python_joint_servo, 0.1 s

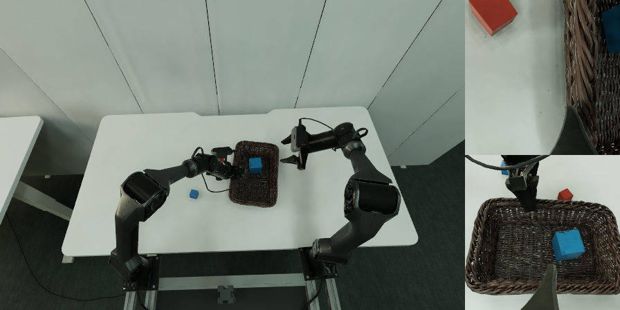R joints -14 95 -65 51 68 -117, 348 -221 231, 22 69 -69, 98 -18 12, 69. L joints -40 119 -74 -23 27 -12, 330 -29 88, 18 -40 -90, -20 -91 37, 49. Camera -104 -20 998, 51 -1 -86, -6 -100 -2
right.servo_j([-0.246, 1.657, -1.137, 0.882, 1.179, -2.043])
right.gripper.move(0.069)
left.servo_j([-0.695, 2.076, -1.295, -0.403, 0.464, -0.211])
left.gripper.move(0.049)

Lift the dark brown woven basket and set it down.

right.gripper.move(0.070)
left.servo_j([-0.661, 1.910, -1.238, -0.329, 0.610, -0.270])
left.gripper.move(0.050)
